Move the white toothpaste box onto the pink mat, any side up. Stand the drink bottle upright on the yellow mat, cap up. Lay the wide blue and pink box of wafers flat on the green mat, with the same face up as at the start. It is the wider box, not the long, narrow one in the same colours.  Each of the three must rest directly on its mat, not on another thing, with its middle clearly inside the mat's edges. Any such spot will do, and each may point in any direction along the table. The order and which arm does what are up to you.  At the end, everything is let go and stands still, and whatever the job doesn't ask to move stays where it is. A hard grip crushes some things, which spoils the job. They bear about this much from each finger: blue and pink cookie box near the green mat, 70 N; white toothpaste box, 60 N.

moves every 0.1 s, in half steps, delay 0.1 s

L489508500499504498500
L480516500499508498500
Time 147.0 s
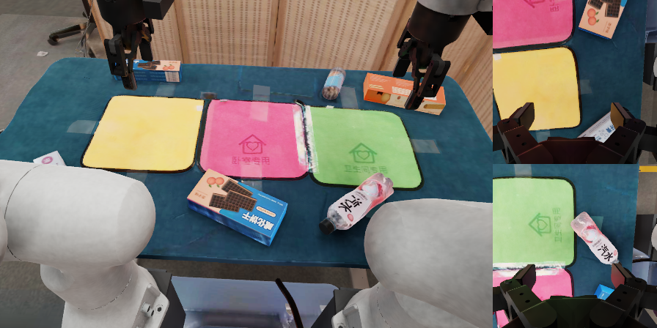C550 R575593369502600501495501400085e566509250 L453594380497600500487500401085e442509262

L450540501498520495500
L421564501494530492500
L389592498491540489500
L370608493490546487500
L362616486490548487500
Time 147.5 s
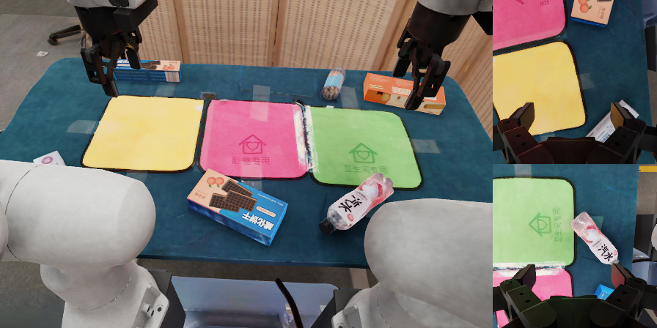C550 R575593369502600501495501400085e566509250 L442601380503600499473500404085e439507265

L360616478490550487500
L362614468489552490500
L364614463489554490500
L368614452489554490500
L370616447488554488500
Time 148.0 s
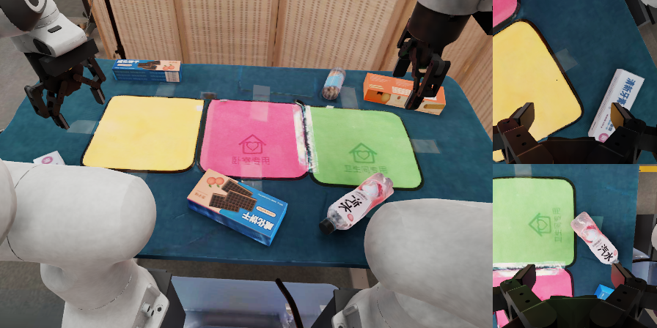C550 R575593369502600501495501400085e566509250 L417621376510599492445499417085e435504277

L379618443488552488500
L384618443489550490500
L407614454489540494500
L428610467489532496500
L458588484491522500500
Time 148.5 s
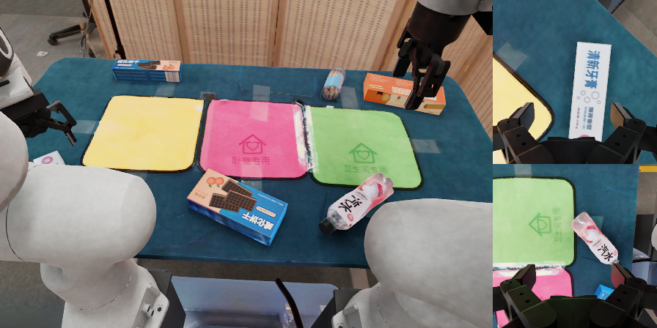C550 R575593369502600501495501400085e566509250 L398639366515598486425502434085e431501293

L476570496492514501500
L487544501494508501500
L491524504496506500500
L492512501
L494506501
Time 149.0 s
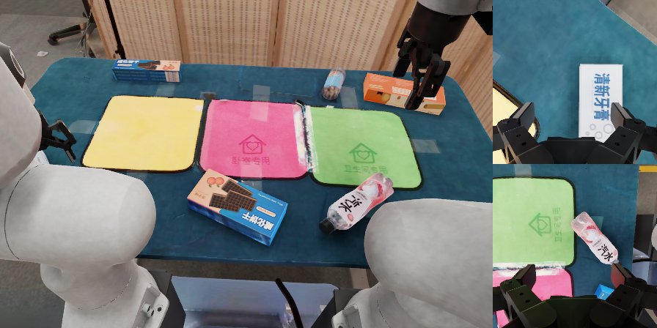C550 R575593369502600501495501400085e566509250 L394650364514597481420500441085e432502311

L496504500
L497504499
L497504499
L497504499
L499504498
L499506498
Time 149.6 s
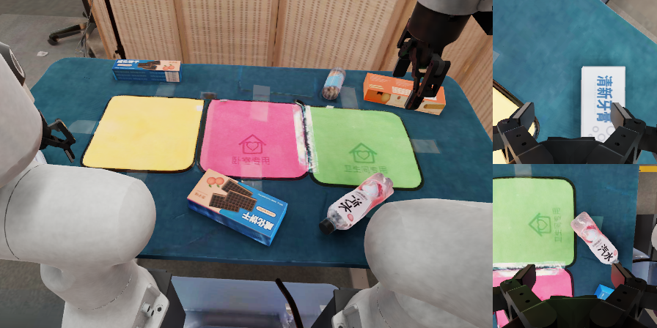C550 R575593369502600501495501400085e566509250 L393650364514597481419500441085e432502312

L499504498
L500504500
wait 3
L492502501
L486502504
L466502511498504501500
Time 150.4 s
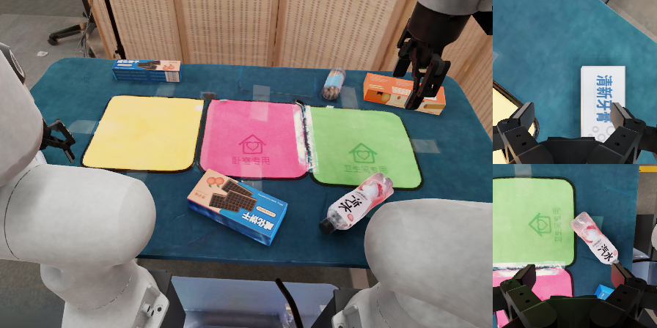C550 R575593369502600501495501400085e566509250 L393651364514597481419500442085e432503312

L450502516498506501500
L437502520498508501500
L430504521496508500500
L442504513496508500500
L455504507495506498500
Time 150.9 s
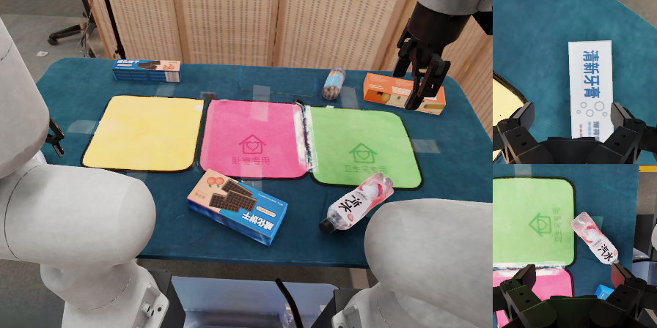C550 R575593369502600501495501400085e566509250 L384651368513598482417501445085e432504319

L473502499495502498500
L487500495
L497500493
L501498493
L503498492
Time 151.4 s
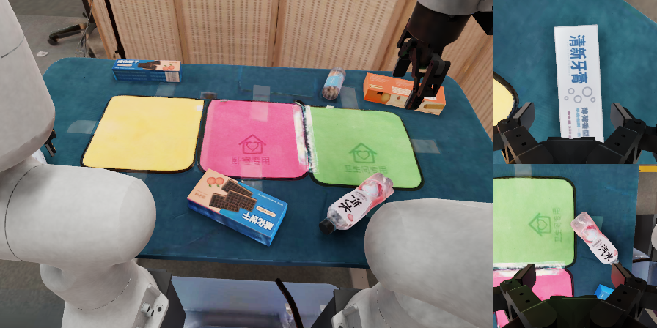C550 R575593369502600501495501400085e566509250 L379651370511598481416499446085e432506325

L503498492
L503498492
L501498493
L501498493
L502498495
L503498497
L503498497
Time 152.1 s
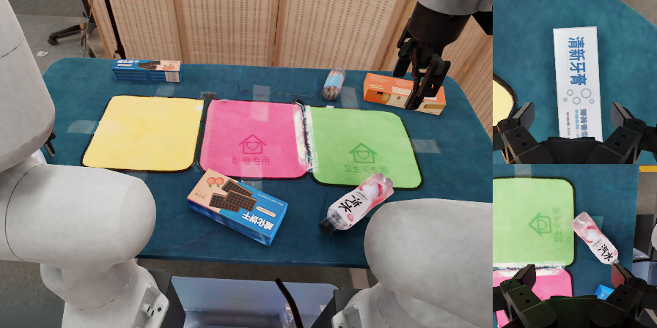C550 R575593369502600501495501400085e566509250 L379651369512597480416499446085e432506325

L503498497
hold
hold
hold
hold
hold
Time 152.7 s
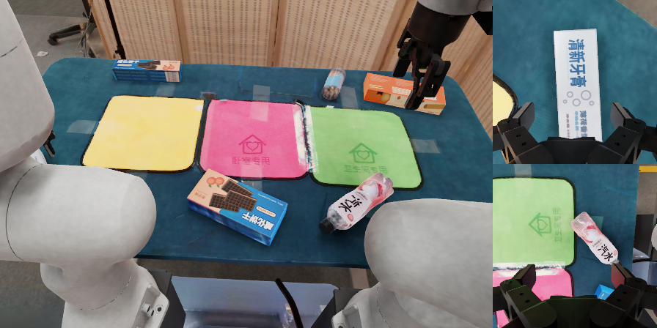C550 R575593369502600501495501400085e566509250 L379651369513597480416500446085e432506324

hold
L500504500
L499510498500498500500
L498524495500494500500
L497538493500490500500
L493554490499492503500
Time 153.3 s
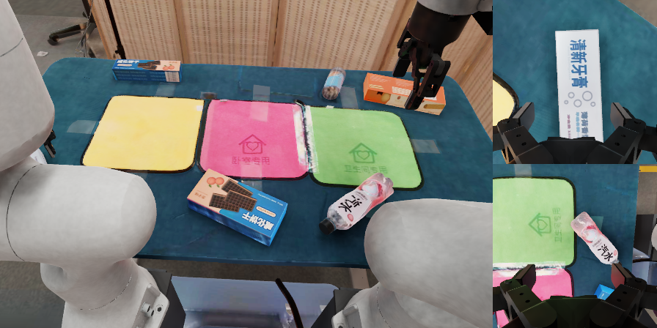C550 R575593369502600501495501400085e566509250 L380651369514597480416501445085e432506325

L491566491500494504500
L490568493498496505500
L492566493
L490552493e482524539
L488538497501500506500e480516524
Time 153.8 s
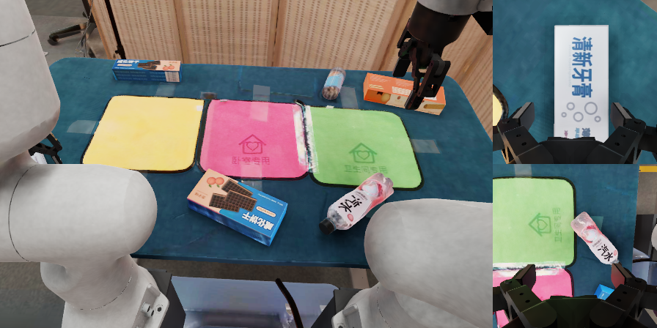C550 R575593369502600501495501400085e566509250 L381660367517597480419502441085e431510333

L485522500
L483510501502500505500
L486506502502500505460
L488506503502502505460
L490506502501502506460
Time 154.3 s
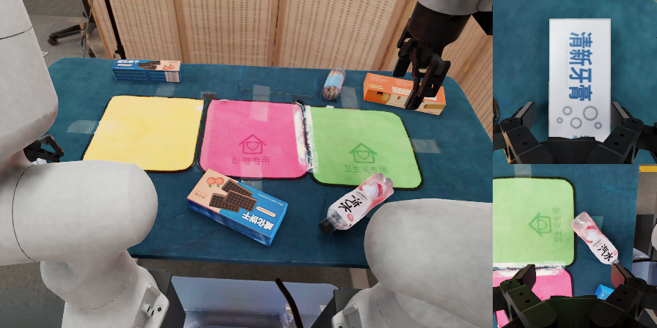C550 R575593369502600501495501400085e566509250 L381665366517597480419502441077e429512336

L490506502501502506460
L489506500501502506460
L489506500501500506460
L489508500501502506460
L489508500501502506460
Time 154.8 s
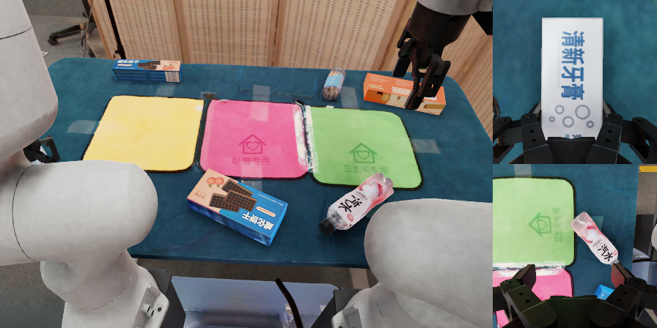C550 R575593369502600501495501400085e566509250 L381664367517597480419502441054e429511336

L489508500
L489508500
L491508500
L491508500
L491508500
L491508500
L491508500
L491498500
L492488501
L494458501500500504490
L496428500
L503396503501498502490
L514372507
L547380516504492498490
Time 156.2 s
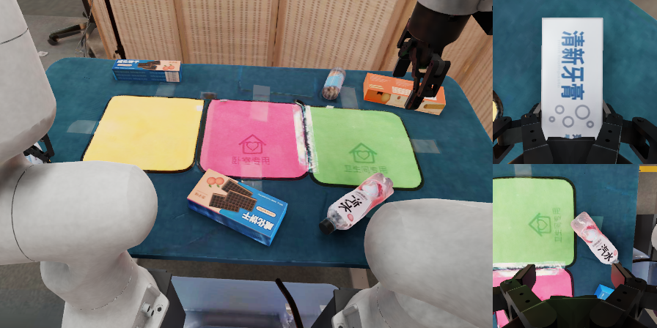C550 R575593369502600501495501400085e566509250 L379657367516596478418500443053e429509330

L574396523504488498490
L616430533504486500490
L645460538503484501490
L668482540501484502490
L675494541501482502490
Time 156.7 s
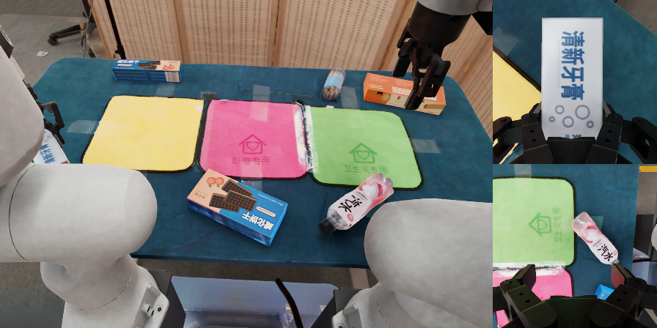C550 R575593369502600501495501400085e566509250 L393642373518596480422502438053e433503313

L675496546501482502490
L671496547503480503490
L666496552506478504490
L664496551506478504490
L662496552505478502490
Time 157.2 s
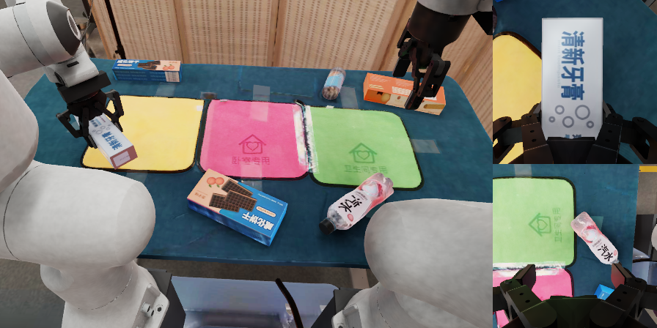C550 R575593369502600501495501400085e566509250 L425642383520596480427501432053e438502311

L661498550505478502490
L657498551505478502490
L655500557503478503490
L653502562503476503490
L653506567502476505490
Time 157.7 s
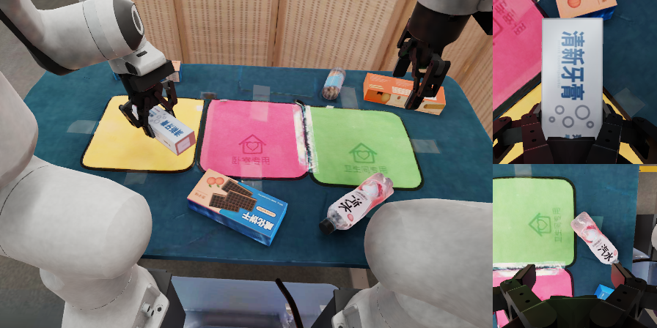C550 R575593369502600501495501400085e566509250 L456640392523596483434502425053e444502313

L653510567502478505490
L654512568502478505490
L655512570502478504490
L654512573502476504490
L642520570502478504490
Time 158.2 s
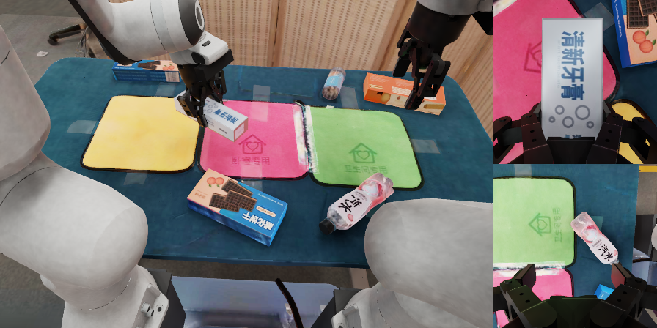C550 R575593369502600501495501400085e566509250 L486640401524596486442502418053e452504321

L628530565502480504490
L595556554502482504490
L566576543502486504490
L535592533502488504490
L515598524503490503490e530546572
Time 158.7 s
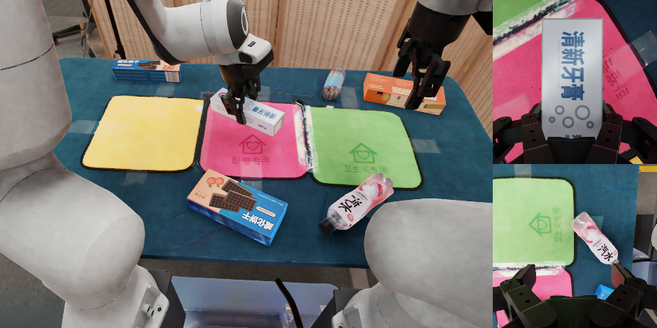C550 R575593369502600501495501400085e566509250 L506646409524596487448501414053e461510332

L507586521503492503490e523540560
L504572518505494502490
L502552519504496500490
L502538519506496499490
L501526517506498499490
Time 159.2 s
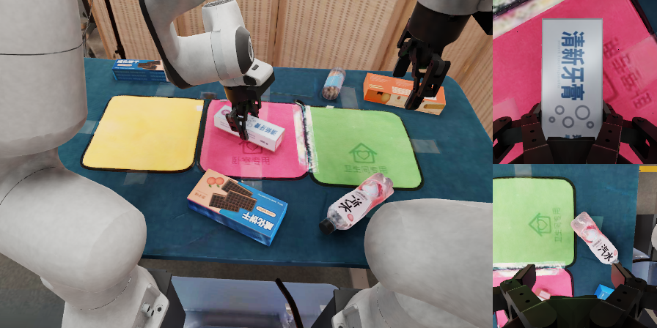C550 R575593369502600501495501400085e566509250 L508660409523596486451499413053e465516341

L501520517506498499490
L500514515504498500490
L500512515505498502490
L500508513507498501490
L500506513507498501490
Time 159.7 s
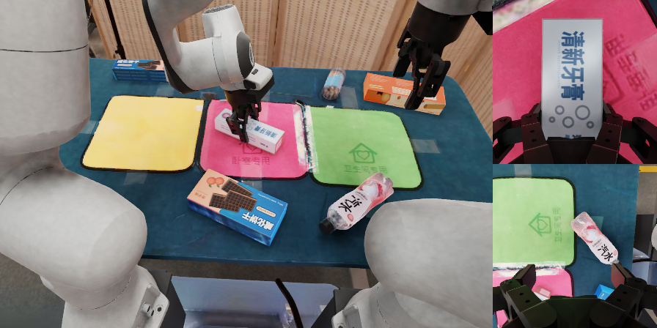C550 R575593369502600501495501400085e566509250 L508663410524596486451500413053e466518344

L499506512505498502531
L499506512505498502531
L499506512505498502531
L498506510505498502524
L497508508505498502515
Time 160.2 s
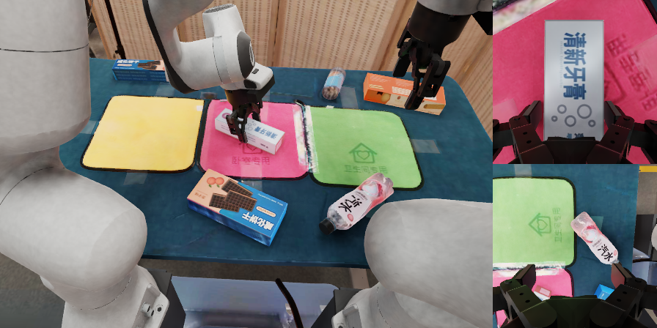C550 R575593369502600501495501400085e566509250 L508663410524596487451500413074e466518344

L497508508505498502506
L497508508
L497508508
L497508508
L496508506
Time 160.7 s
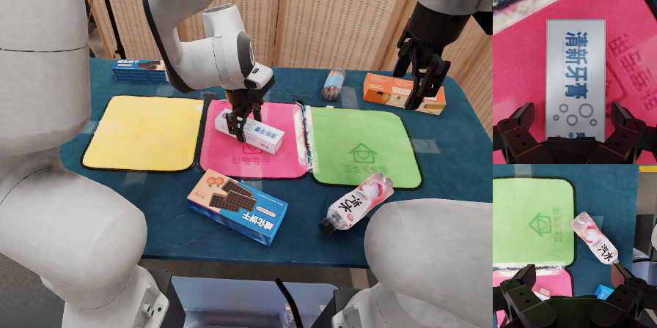C550 R575593369502600501495501400085e566509250 L508663411524596488451501413085e466518344

L496508502
L497506499
L498504496
hold
hold
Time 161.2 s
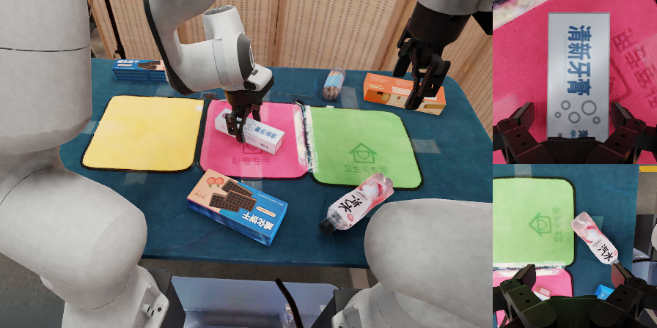C550 R575593369502600501495501400085e566509250 L508664412523597489452502413085e466518344

hold
hold
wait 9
R492508497498502501495 L498484501
R483516492496504502495 L496470502
R459540481488510503483 L494432501
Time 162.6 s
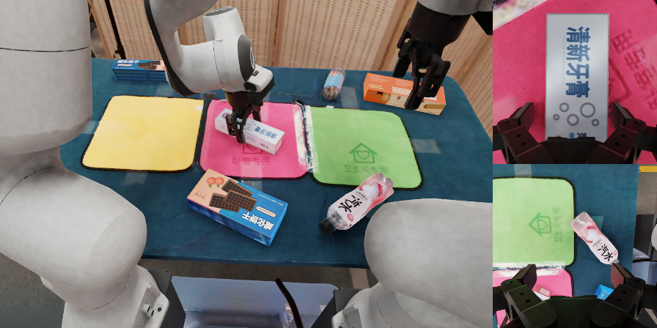C550 R575593369502600501495501400082e566509250 L508664412523597489452502413085e466518344

R436562470481518506487 L489398500
R408588456473524508472 L474378477496500500500
R395602449469526510482 L457368458492500501500
R389608440467528509467 L430396418489498500485
R388610437467530509476 L409424387487498501485
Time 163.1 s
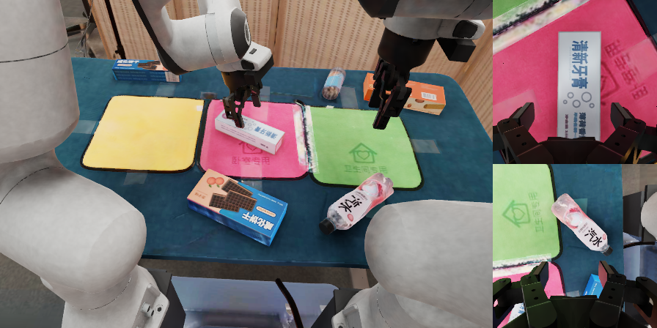C550 R564602364498600491487491401057e566508253 L507650413525596490451504413085e463512336

R390608431468530508475 L392454360486496502476
R393606430471530509485 L383472344484498503485
R399606423471530509485 L379478340484500503481
R404606419471530509491 L377478341485502500489
R414608418472528506500 L386482350487502500495
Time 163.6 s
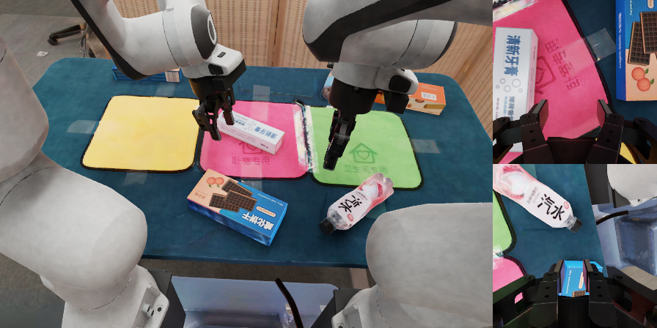C550 R543622349488595471471468410020e566504264 L489642389525595482455495411053e451503317

R424610420476526504500 L392488360488502499500
R443606438481520502500 L416506387492502497500
R459602453486516502500 L434522413495502498500
R475582474489512500500 L460526446
R483566488494508501500 L475528474
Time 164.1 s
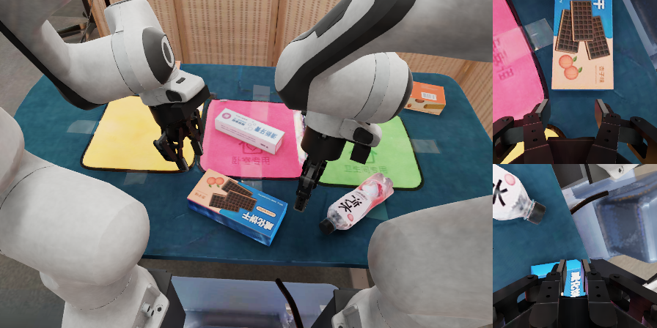C550 R532640337481590461462456419018e566501276 L473645368527593476456490411050e444500303

R489542494496504500500 L488518492
R490526498 L492510501
R488516499 L494506505
R487510501 L495504504
R488508503 L495504504
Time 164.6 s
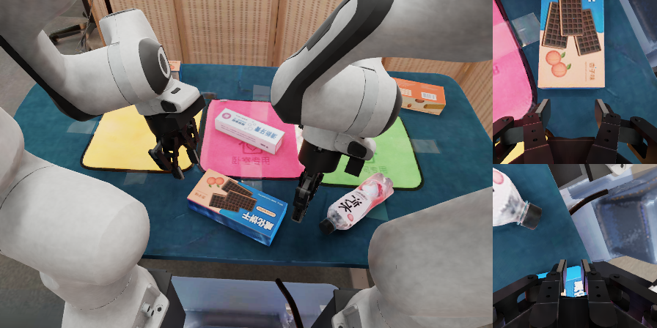C550 R531645335480589459459454421018e564500284 L471647365526594476455490411050e443500303

R488508503 L495504504
R488508503 L495504504
R488508503 L495504504
R488508503 L495504504
R489508500 L495504504
R492506501 L495502504
R496504502 L495502504
